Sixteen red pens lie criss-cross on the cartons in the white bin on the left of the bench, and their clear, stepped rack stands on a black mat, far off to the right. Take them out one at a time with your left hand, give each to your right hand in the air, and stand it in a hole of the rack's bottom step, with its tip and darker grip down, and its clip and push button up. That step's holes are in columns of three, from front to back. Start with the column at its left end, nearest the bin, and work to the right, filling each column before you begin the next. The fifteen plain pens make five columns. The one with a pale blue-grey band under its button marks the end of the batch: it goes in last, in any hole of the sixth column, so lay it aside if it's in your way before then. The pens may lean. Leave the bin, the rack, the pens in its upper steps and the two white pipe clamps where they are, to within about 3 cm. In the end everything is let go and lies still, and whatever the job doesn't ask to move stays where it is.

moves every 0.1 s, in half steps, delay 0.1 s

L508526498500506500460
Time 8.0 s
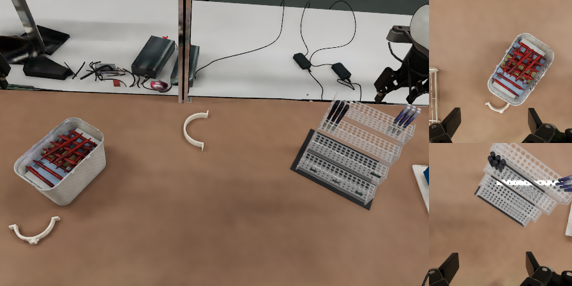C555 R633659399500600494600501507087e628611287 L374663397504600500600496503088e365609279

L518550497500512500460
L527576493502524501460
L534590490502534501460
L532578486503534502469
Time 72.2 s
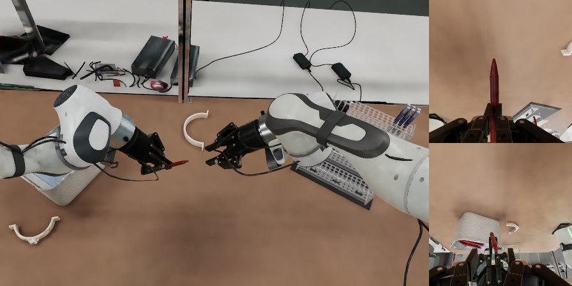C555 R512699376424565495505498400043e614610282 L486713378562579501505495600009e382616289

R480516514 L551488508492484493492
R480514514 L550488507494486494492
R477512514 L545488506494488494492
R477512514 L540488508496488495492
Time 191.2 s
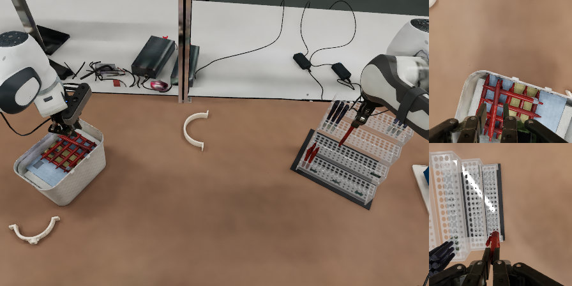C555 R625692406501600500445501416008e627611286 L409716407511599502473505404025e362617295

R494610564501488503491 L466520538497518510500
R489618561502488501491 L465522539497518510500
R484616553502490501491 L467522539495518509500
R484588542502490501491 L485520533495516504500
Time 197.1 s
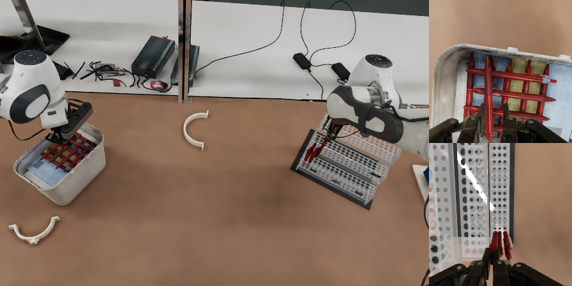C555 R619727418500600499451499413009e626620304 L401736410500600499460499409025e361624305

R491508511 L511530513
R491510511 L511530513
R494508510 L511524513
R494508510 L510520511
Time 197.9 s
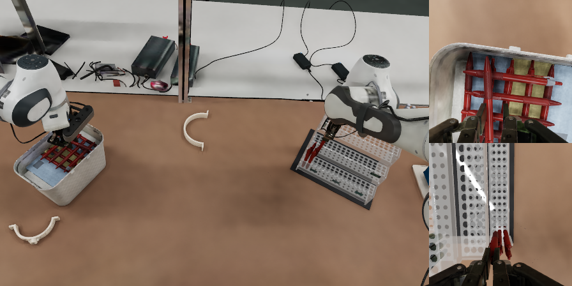C555 R618728418500600499450499413009e626621305 L401739410500600499460499409025e361626306

R501502505 L508512510
R503500502 L507510509
R504500500 L504504509
L501498510
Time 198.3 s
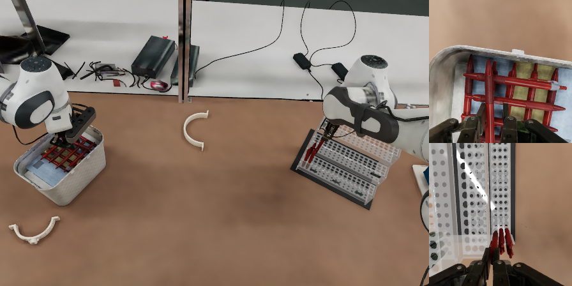C555 R618729419500600500449500414009e626621306 L402741411500600499460499408025e361626307

L500496507
L500496504
hold
hold
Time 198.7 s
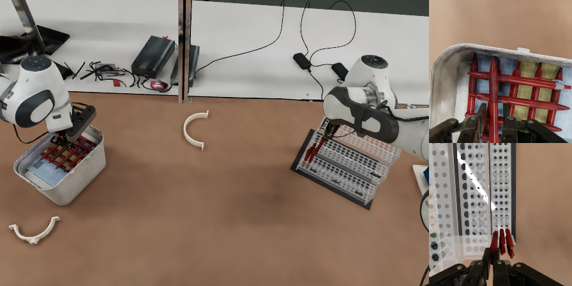C555 R618729419500600500449500414009e626621306 L403741412500600500461500408025e361627308

hold
L500500496
L500500496
L498500496
L498500496
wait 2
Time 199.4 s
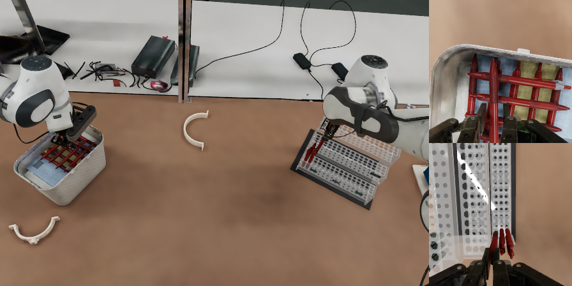C555 R618729419500600500449500414009e626621306 L403741412500600500461500408025e361627308

hold
hold
R499508502 L500498500502500501475
R499518506502500501491 L500498500502500501475
R499530506 L500498500500500500476
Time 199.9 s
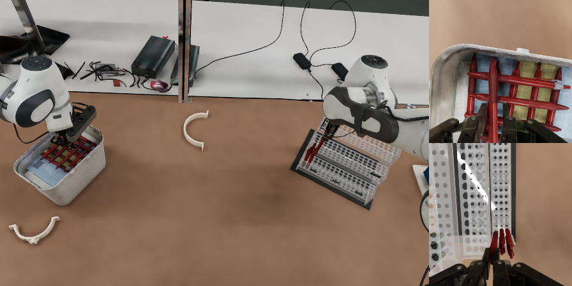C555 R618729419500600500449501414009e626621306 L403741412500600500460500408017e361627308

R500538504 L500498500500500500491
R500536500 L500498500500500500491
R499532497 L501498498500500500492
R501530494
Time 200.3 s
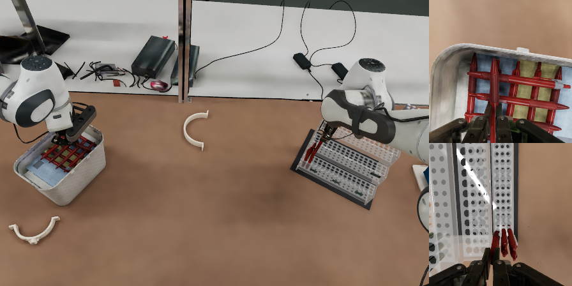C555 R618732421500600501449501414009e626622307 L403741412500600500460500408009e361627308

R500536493
R501542491
R502548489
R503550488
R502542489
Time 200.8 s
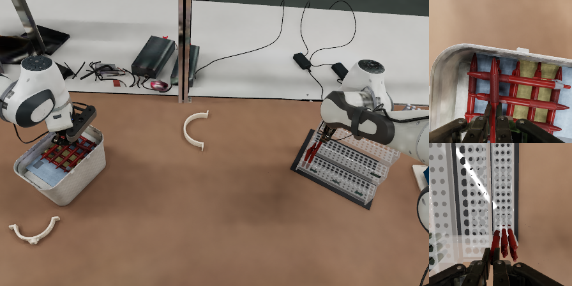C555 R618735420500600501449501414009e626622308 L403741412500600500460500408009e361627308

R500524493
R499508495
R499500495
R500500496
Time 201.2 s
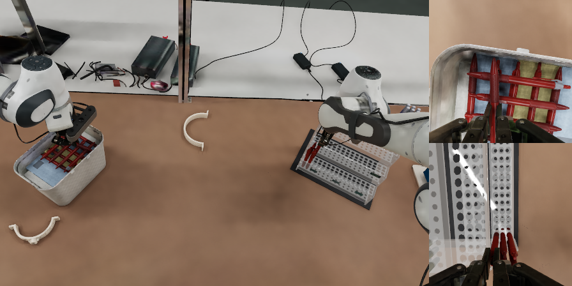C555 R618739420500600501449501414009e626623309 L403741412500600500460500408009e361627308

R500500496
R500500496
R500498496
R500498496
R499496497
R499496497
R499496497
R499496497
R499496497
R499496497499500502535 L500472500
R499498497499500502535 L500442500
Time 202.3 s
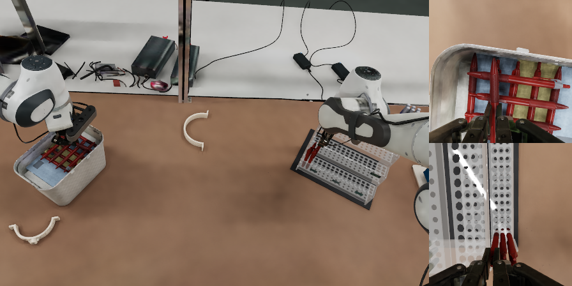C555 R618738420500600501449501414009e626623309 L402740412500600500460500408009e361626307

R499498497497500501535 L500424500
R499500497497500501523 L517410494500490496492
R498500496497500501511 L536410487500482493492
L540428484499480490492
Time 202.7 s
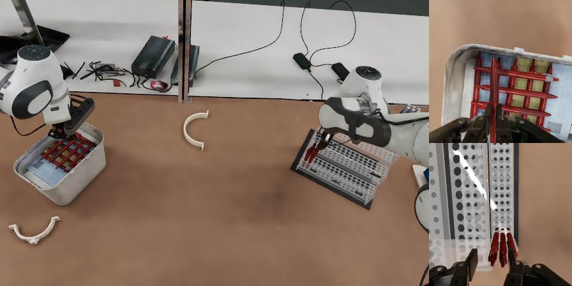C555 R618738420500600501449501414044e626623308 L403728411498600501463500407009e363623304

R499484497 L546450481497470489492
R498468499 L550470483497460486492
R491450499 L552484483496452484492
R485438498 L552490483496448484492
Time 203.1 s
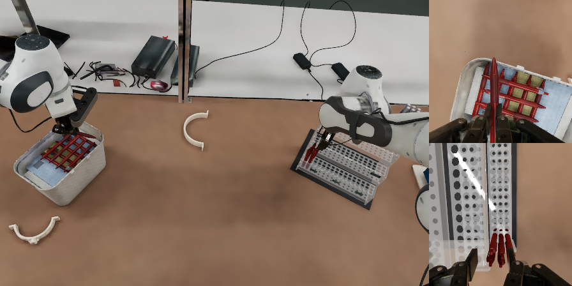C555 R618736418500600500449500414044e625622307 L410721409501600501481501402009e364620300

R468436495501498503500 L550492483496446484492
R457440490 L548492482496446484492
R447450487500496507500 L545492483496446484492
R442458484499496509500 L545492483498444485492
